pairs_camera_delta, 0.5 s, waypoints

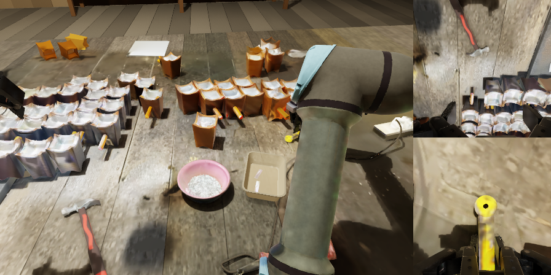R 387 -19 1136, 0 78 62, -48 -54 69, 26. L -414 -45 536, -5 42 91, -99 8 -9, 87. Camera 713, 0 -78 -62

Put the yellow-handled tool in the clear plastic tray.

R: position x=-1 y=-31 z=-25 rotation rx=+0.2 ry=+0.0 rz=+0.0 grip=-26 | L: grip=+1
